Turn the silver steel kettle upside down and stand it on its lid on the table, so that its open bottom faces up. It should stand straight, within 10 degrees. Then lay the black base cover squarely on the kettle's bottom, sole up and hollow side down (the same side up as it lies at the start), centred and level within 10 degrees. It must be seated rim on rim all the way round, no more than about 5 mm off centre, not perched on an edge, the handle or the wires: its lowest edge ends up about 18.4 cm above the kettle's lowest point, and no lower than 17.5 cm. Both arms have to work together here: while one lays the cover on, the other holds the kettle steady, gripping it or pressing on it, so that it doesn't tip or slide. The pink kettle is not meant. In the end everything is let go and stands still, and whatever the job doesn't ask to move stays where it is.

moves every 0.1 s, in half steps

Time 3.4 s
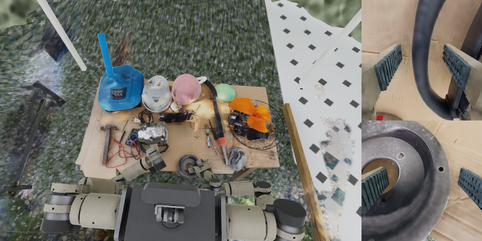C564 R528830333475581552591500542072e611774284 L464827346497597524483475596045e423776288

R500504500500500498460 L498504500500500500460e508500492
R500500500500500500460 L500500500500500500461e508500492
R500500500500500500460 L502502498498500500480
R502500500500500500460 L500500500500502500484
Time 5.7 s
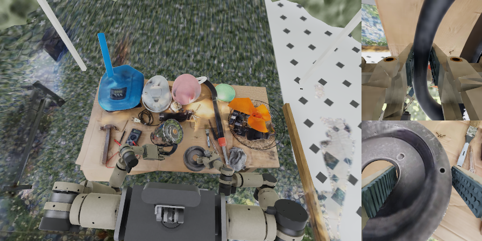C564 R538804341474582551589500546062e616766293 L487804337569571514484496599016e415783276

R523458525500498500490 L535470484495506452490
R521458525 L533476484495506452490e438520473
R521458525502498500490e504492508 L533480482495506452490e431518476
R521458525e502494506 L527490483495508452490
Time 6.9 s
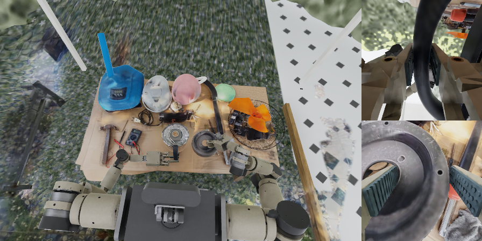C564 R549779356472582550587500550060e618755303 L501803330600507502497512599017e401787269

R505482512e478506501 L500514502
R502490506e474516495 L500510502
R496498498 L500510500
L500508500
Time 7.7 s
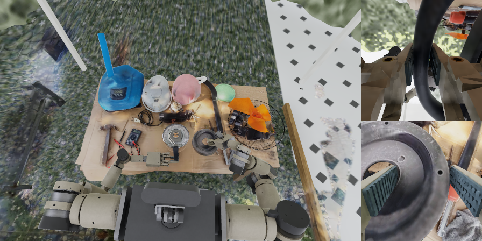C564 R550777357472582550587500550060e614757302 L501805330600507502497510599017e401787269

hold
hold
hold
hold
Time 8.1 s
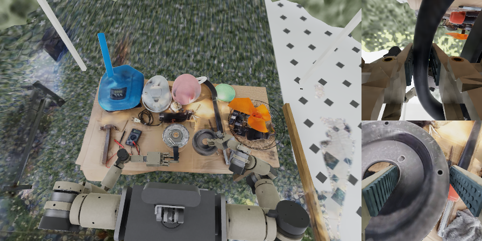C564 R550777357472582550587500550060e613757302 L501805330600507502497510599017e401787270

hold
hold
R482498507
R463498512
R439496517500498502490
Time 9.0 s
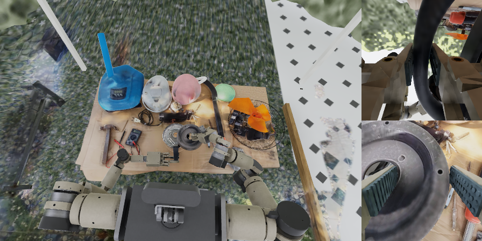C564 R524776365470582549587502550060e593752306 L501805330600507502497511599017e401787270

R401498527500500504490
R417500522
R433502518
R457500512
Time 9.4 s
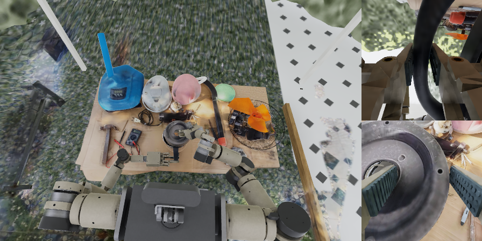C564 R508776370469581549587503550060e582746307 L501805330600507502497511599017e401787270

R474500507
R486512505
R496522500
R502520498
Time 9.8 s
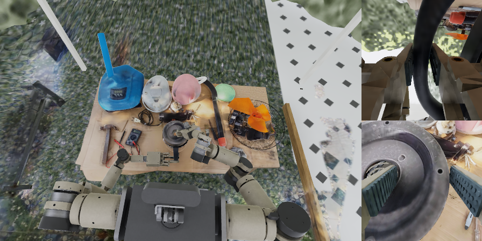C564 R505779370469581550586503550060e580746307 L501805330600507502497511599017e401787270

R500514500
R500508500
hold
hold
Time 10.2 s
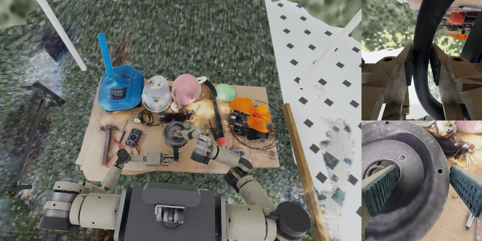C564 R506780370469581550586503550060e580747306 L501805330600507502497511599017e401787270

hold
R500504500
R502506500
R502508500
R500508500
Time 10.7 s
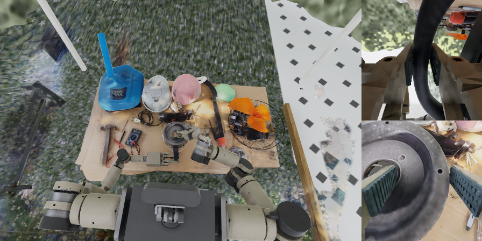C564 R506781370469581550587503550060e581748306 L501805330600507502497511599017e401787270

R500508500
R500508500
R500504500
hold
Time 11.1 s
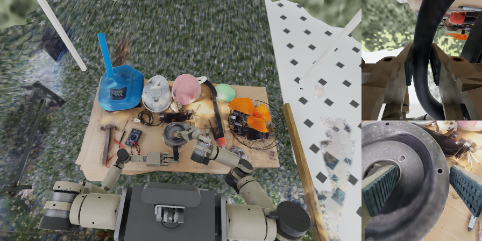C564 R506782370468581550587503550060e581749306 L501805330600507502497511599017e401787270

R502502500502498500514
R502502500502498500513
R500502500500500500511
hold
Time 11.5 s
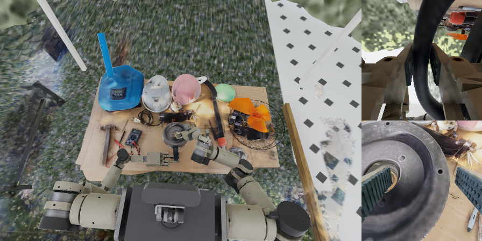C564 R506783370468581550586503550071e581749305 L501805330600507502497511599017e401787270

hold
hold
hold
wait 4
R502488500 L500500500500500500528
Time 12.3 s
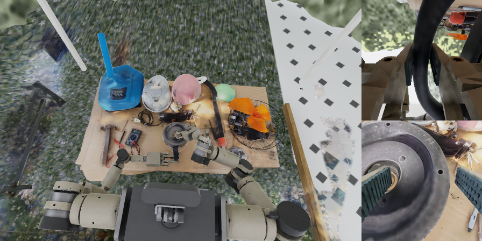C564 R506782370468581550587503550071e582749306 L501805330600507502497511599019e401787270

R504476500 L500500500500500500528
R516468495 L500500500502500500523
R530464492 L500500498502500500505
R547470487 L484498499
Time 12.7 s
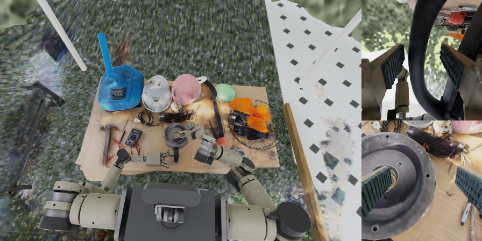C564 R511776369468581550587503550071e584748307 L500805330600507502497510599044e400787269

R561478483 L466498500
R565488483 L446494499
R565494483 L430490498
R559496485 L430490498
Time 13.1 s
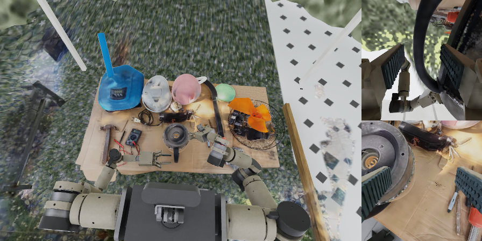C564 R525773365468581550587503550071e593752307 L488803330600507502497510599044e393787268

R553496485 L436488497
R540498490e511520487 L452490499
R526500493e499518488 L466492500
R510500495 L482496499
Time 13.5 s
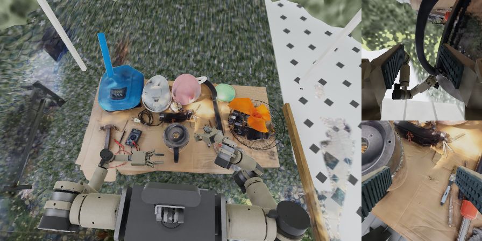C564 R532772363468581550587503550071e597755305 L479801330600507502497510599044e387787266

L496500498
hold
hold
hold
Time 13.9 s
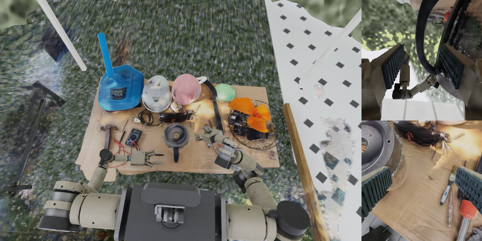C564 R532772363468581550587503550071e597755305 L479801330600507502497510599044e387787266

hold
hold
hold
hold
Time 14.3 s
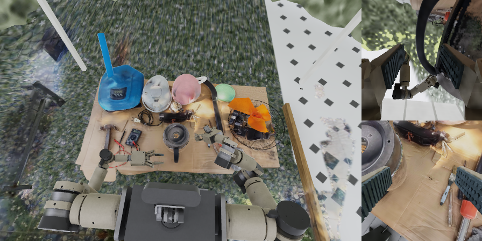C564 R532772363468581550587503550071e597755305 L479801329600507502497510599044e387787266

hold
hold
hold
hold
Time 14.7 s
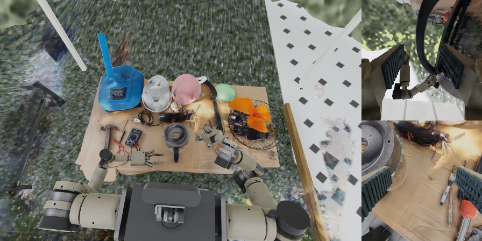C564 R532772363468581550587503550071e597755305 L479801329600507502497510599044e387787266

done
